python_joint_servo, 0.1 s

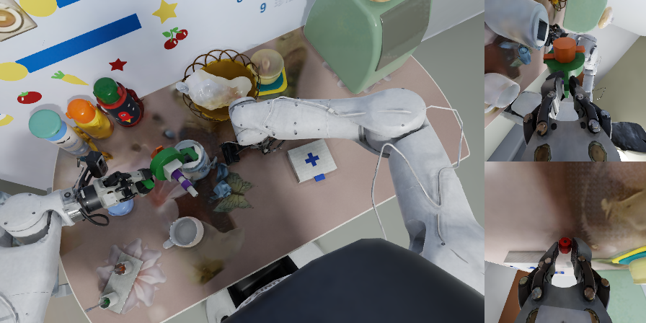R joints -10 -57 -12 -76 -24 -24 79, 422 -244 19, -7 -24 -97, 97 -24 0, 24. L joints 27 -49 -25 -67 -57 11 -71, 455 92 233, -8 -95 -30, 29 -32 90, 8. Camera 213 -20 914, 22 -14 -97, -54 -84 0
right.servo_j([-0.173, -0.995, -0.216, -1.325, -0.423, -0.423, 1.376])
right.gripper.move(0.024)
left.servo_j([0.473, -0.852, -0.438, -1.175, -0.990, 0.190, -1.238])
left.gripper.move(0.008)

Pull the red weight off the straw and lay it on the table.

right.servo_j([-0.174, -0.999, -0.224, -1.319, -0.428, -0.419, 1.375])
right.gripper.move(0.041)
left.gripper.move(0.000)
